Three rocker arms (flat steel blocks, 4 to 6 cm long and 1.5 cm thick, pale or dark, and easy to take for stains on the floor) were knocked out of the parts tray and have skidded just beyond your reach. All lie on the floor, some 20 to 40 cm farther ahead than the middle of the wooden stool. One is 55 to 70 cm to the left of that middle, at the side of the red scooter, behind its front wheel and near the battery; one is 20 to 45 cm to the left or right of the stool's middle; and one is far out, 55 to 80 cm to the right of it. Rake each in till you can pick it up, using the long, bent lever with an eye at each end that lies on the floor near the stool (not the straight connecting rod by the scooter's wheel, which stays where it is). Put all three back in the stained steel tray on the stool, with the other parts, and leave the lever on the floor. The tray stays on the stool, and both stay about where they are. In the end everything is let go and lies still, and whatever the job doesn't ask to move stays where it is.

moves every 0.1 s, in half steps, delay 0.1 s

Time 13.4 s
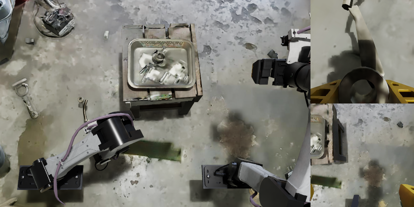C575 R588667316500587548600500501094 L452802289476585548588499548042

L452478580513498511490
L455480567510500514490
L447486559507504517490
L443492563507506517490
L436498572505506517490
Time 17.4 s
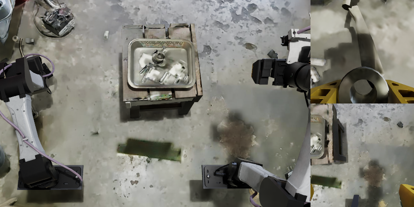C575 R588667316500587548600500501094 L374811367462576553581500559042

L470482542510502508490
L473482539510502508490
L481482529514502514490
L487482523521502518490
L492484516522502521490
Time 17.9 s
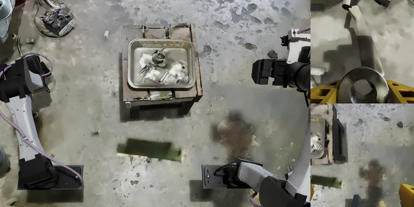C575 R588667316500587548600500501094 L372812370460572557581498559042

L494490504514500516490
L492496497504498512490
L492492504501498509490
L490484511503500510490
L490480516505500510490
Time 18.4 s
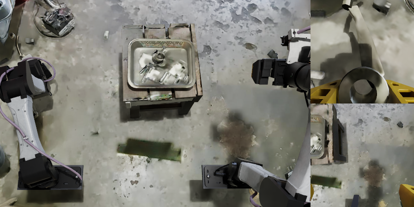C575 R588667316500587548600500501094 L372813370458567561581498559042

L490480516505500510490
L490480516505500510490
L490480516505500510490
L490480516505500510490
L490480516505500510490
L490480516505500510490
L493484514504500508490
L496486511
L498488512
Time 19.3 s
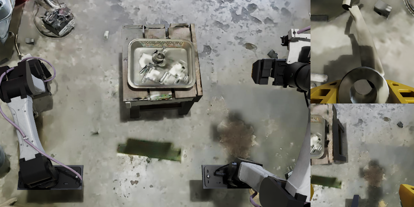C575 R588667316500587548600500501094 L371812370456566561581500559042

L498488512
L500488513
L500488513
L500488513
L500488513
L500488513
L498490512
L498490510
L497490509
L497490509
L497492509
L497492509
L497492509
L497492509
L497492509
L497492508
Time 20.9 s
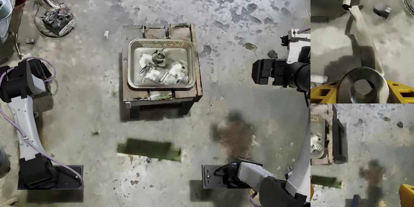C575 R588667316500587548600500501094 L371811370455565561581501559042

L498494506
L499496504
L499496504
L499496504
L499496504
L499496504
L499496502
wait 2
L490510509493498491490
L479522516485498482490
L477530522481498476490
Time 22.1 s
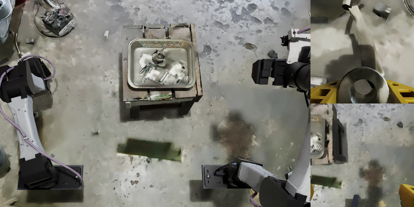C575 R588667316500587548600500501094 L370812372456568559581502558042

L481536523480498474490
L483554513480496474490
L488568504480498474490
L496576492487498478490
L499574485493498485490
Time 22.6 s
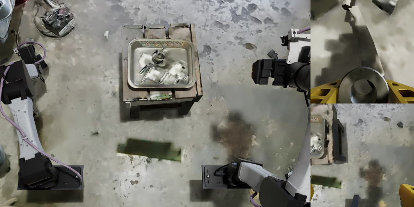C575 R588667316500587548600500501094 L366817379465581547581501558042

L502564482496498488490
L503556480498496489490
L504548476496496488490
L504546472492496487490
L508546471490496486490
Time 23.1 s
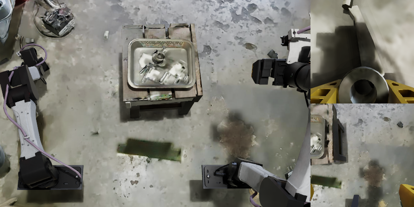C575 R588667316500587548600500501094 L367825379467582546581500558042

L513546471490496486490
L534546476488500485490
L553546483488502485490
L559528479491514488490
L568512476495526492490
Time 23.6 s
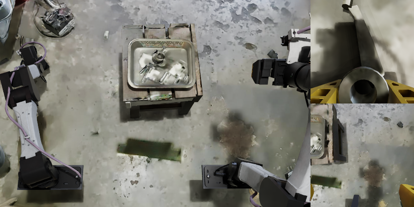C575 R588667316500587548600500501094 L367825380468584544581500559042

L574512459493534491490
L574508454489540490490
L575508457491542490490
L576506459493544491490
L579508458493546491490
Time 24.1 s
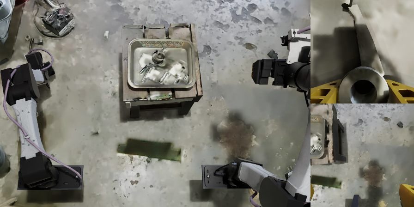C575 R588667316500587548600500501094 L375826375474583549589501546042

L580508456491546490490
L578508456491546490490
L578508454493546491490
L579508452493548491490
L580508450491548490490
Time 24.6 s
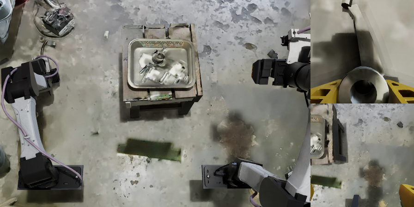C575 R588667316500587548600500501094 L384826369483583553597503525042

L577508447491548490490
L575508444493546491490
L575508440493546489490
L574508435491546488490
L582510425491546488490
